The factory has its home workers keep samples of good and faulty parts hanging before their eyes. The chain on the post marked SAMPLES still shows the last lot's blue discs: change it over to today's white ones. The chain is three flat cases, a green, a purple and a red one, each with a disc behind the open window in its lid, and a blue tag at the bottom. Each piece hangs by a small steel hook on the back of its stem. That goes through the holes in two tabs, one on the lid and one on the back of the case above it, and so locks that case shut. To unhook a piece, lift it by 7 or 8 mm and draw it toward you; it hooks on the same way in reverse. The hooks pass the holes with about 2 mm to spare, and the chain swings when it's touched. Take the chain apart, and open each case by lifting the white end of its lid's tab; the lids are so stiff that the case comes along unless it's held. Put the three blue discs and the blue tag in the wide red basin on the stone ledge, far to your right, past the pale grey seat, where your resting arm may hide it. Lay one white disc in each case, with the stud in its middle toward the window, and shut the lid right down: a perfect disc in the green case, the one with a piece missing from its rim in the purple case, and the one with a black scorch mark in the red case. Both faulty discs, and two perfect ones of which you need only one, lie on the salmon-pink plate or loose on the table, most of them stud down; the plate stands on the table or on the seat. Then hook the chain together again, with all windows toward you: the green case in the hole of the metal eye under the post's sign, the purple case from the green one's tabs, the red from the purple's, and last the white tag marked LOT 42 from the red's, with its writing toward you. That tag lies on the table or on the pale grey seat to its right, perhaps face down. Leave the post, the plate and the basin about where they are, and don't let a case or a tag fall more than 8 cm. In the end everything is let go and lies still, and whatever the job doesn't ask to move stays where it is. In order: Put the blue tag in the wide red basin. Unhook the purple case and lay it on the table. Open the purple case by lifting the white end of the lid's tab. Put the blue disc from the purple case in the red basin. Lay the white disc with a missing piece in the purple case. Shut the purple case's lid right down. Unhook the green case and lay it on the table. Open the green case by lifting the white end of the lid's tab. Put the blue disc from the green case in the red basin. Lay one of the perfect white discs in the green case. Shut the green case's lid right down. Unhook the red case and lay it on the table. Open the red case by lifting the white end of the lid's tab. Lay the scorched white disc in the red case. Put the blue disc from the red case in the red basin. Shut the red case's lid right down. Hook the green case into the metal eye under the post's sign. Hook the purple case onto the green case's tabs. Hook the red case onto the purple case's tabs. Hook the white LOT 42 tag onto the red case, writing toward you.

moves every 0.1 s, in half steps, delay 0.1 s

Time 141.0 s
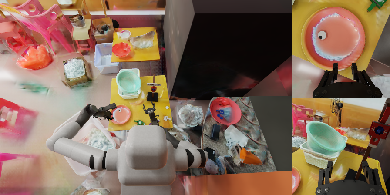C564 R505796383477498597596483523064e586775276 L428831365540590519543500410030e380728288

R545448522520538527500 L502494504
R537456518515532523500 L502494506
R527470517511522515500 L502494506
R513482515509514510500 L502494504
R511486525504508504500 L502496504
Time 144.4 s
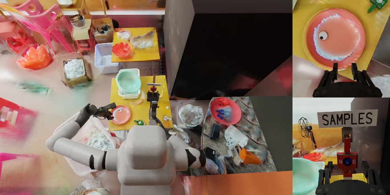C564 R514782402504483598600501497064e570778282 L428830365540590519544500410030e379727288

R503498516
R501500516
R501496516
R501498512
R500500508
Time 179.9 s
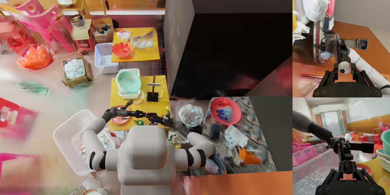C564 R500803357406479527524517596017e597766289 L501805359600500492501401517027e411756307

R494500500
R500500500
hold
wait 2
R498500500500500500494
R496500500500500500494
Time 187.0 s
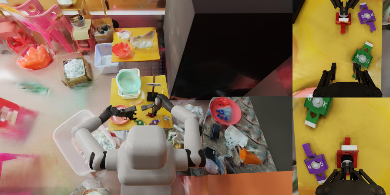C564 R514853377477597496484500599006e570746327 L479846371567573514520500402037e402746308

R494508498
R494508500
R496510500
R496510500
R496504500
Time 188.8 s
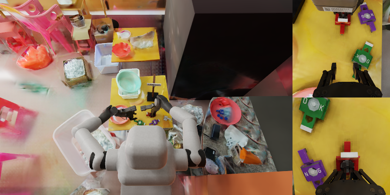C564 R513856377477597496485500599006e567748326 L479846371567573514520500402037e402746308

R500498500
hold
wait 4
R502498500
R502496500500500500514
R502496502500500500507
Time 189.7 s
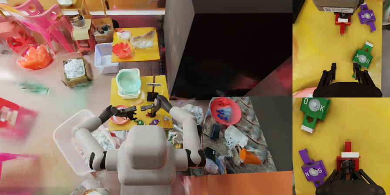C564 R513856377477597496485500599010e568747326 L479846371567573514520500402037e403747309

R500488502 L518502505500502496500
R500482502 L537504508502504492500
R504474502500500508523 L559504513501506486500
R508470502499500514523 L567508514501506484500
R516466503497500520514 L557510513501504488500
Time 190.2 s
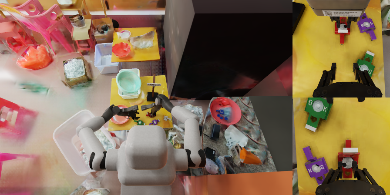C564 R514851377473596496485500599033e573746326 L489846374573567512516500401037e409750311

R514460503495500524500 L544512508499504490500
R516470503497502518500 L532518506
R510478503499502512500 L530524504
R500488500498500508500 L522524501
R498496500 L518522499
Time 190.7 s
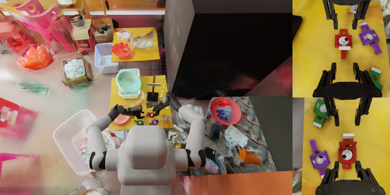C564 R517845377460591493485501599035e582744324 L497850376576564511514500401037e419755314

L508514498
L504504496
hold
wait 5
R482496499499500512500 L516512503
R464494496497500526500 L531522508500502500500
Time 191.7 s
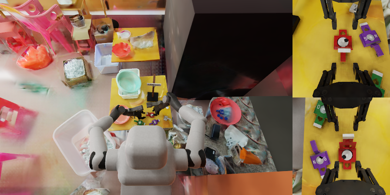C564 R515844377455589493485500599035e581745324 L499853376576564511515499401037e425757314

R460496494496502530500 L534518506
R464496494496504528500 L524512507
R478498497497502516500 L512506505
R482500497497500510500 L514504503
R476498499499500510500 L512504503
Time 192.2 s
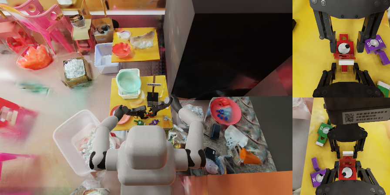C564 R507843376439578491486500599035e579749322 L505856377576564510514499401037e433759315

R480500497498502508500 L514504501
R490500499 L508502502
R490500501 L504500500
R488500501
R486500499
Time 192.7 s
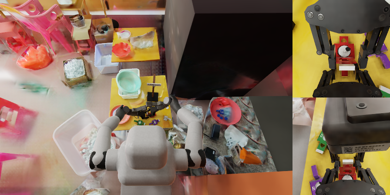C564 R502842375435575490486500599035e577750322 L507856377577564510513499401037e436759315

R488500499
R488500499
R492500498 L500500500500500500464
L500500500500500500464
L500500500500500500477
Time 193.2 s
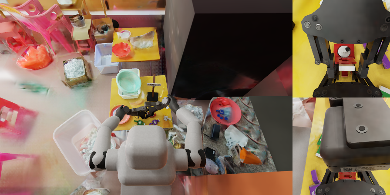C564 R500842375435575491486501599035e576751322 L507856377577563510513499401017e436759315

L500500500500500500489
L500500500500500500489
L500500500500500500489
R502500500500500500478 L500502500
R502500500500500500478 L500504500
R502500500500500500486
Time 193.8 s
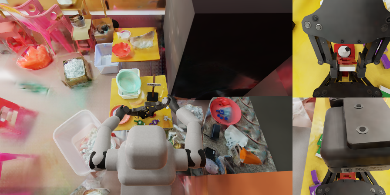C564 R500842375435575491486500599025e576751322 L507856377577563510513499401012e436760315

R500500500500500500492
R500500500500500500492
R500500500500500500492
R516494501502498494490
R534486504503498488490
R547486509503500486490 L494504502
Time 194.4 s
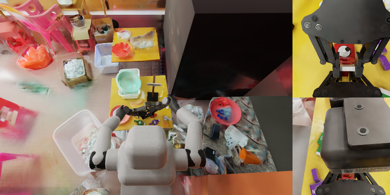C564 R502842375437577491486500599022e577750322 L508856377577563510513499401012e437760315

R549490511503500486490 L488506503
R551498509501500484490 L488506501
R555504511501500484490 L488506501
R557514511503500484490 L486506501
R561522511503502484490 L486506501
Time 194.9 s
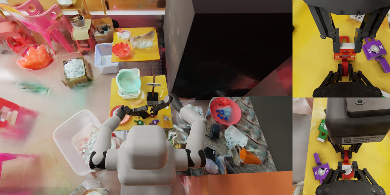C564 R511840376446584492485500599022e583746323 L508856377577562510513499401012e438760315

R557530509501502484490 L488504501
R555536509501502482490 L492502502
R546542507503502482490 L492502500
R536544506503502484490 L494502500
R526548503501502486490 L494502500
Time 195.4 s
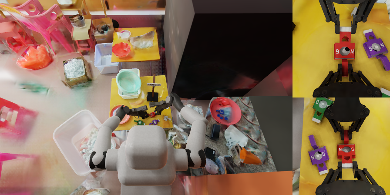C564 R521846378456590494486500599022e583746323 L507856377577563511514499401012e437760315

R520552501501500486490 L498502498
R512534497501500490490
R504514496
R502506496500500498514 L500502496500502500519
R502506496498500500506 L500502496500502500519
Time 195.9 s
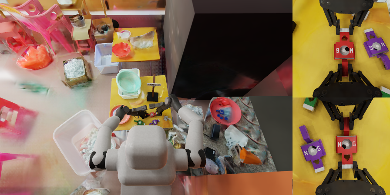C564 R524853379463593495486500599023e578748323 L507856378577563511514499401013e437760315

R500504496 L500502498500502500516
hold
hold
hold
hold
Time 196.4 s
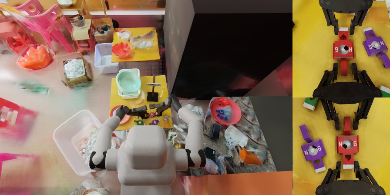C564 R524854379463593495486500599028e578748323 L507857377577563510513499401030e437760315

R480482497500500506500 L478488497
R460466494499500514500 L454478495
R462472498499500512500e506506494 L440476497
R480486503e500508494 L454478497
R486494499 L468482496
R482500497 L482492499
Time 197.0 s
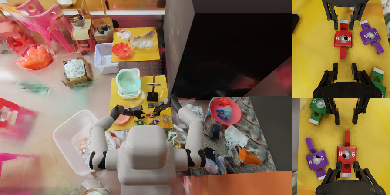C564 R518850378457590494487500599028e579749323 L496852376577563509513499401030e424757314

R478504497 L496496500
R484504499
R494506502
R498508502 L496500502
R498512500
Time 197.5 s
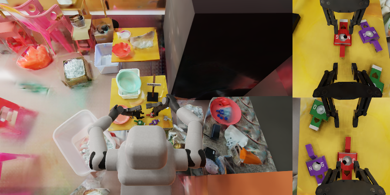C564 R515851377457590493486501599028e577749323 L495852375577563509513499401030e422756314

R500514502
R502514502
R502510500
R502512500
R502514500
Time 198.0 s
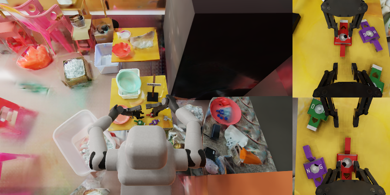C564 R514853377456590494486500599028e575751323 L495852376577563510513499401030e422756314

R504510500
R504506500
R504504498
R504504498
R504504498
R504504498
R504504498
R504504498
R510486499 L478488499500492502500
R516466499 L454476499498486504500
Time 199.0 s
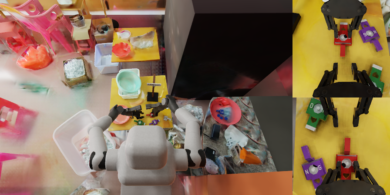C564 R514854377456590494486500599027e574751323 L494851376577563511514499401030e419755313

R512458503 L421456492496482506500
R500460506 L407442493496476506500
R490470501502502502537 L395436492496472506500
R486476497502506502537 L395434490494472506500
R465480484500512500525 L395434490494472508500
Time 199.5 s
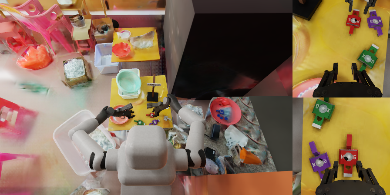C564 R516847376457590494488501599048e581748322 L471840374568569523535498406030e396744303

R449482475500516498507 L393434492496472508500e430452428
R417480455500524496500 L395434492496474508500e442454427
R401476445500532492500 L393436490494476508500
R394474440500528494500 L393436490495476510500
R401474445502526498500e460554470 L391436494497476510500
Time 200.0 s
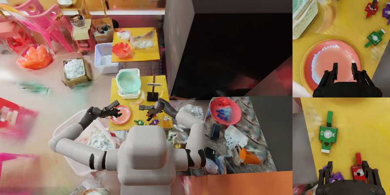C564 R498843366465593505514500599063e581753318 L439823372552577536559497419030e380729285

R426482458500520498500e462548470 L402440495496480508500
R440486467498516500500 L410448495496482508500
R465490488502512500500 L434458496498484506500
R477498489500506500500 L450466497498488504500
R488508497 L472478498498494502500
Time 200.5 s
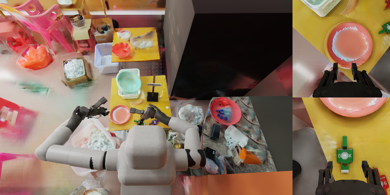C564 R486841358468594509527499596063e574761313 L418812370541582541571500429030e374719275

R490514501 L486486501
R496522502 L500494500
R498526502
R498516502
R500504502
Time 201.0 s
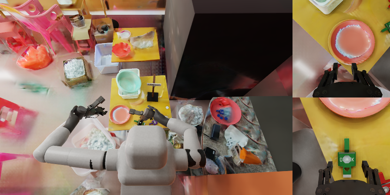C564 R485846358468594509527500596063e571763312 L416810370540582541572500430030e374717274

R498498502
R498498502
R498498502
R496498504
R496498504
R498498502
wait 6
R500522502
R500544502500500502500
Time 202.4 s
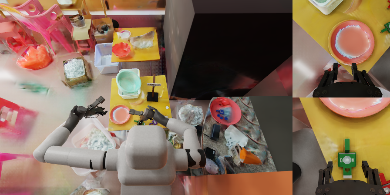C564 R484847358468594510527499596063e571763312 L416810370540582541572500430030e374717274

R504546498
R504534496
R500526498
R500526498
R502518498
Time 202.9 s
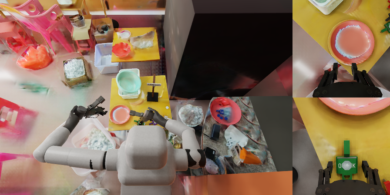C564 R484855359467594510527500596063e568765311 L416810370540582541572500430030e374717274

R502508498
R500502498500500500476
R500502498500500500476
R500502498500498500485
R500500498500498500492
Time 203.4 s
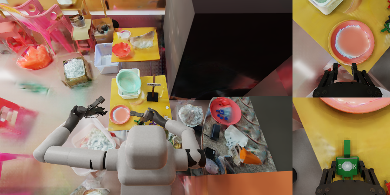C564 R485856359467594510527499596048e567765311 L416810370540582541572500430030e374717274

R500502498500500500492
R502502498500500500492
R502494498
R502490498
R500458500
R500428502
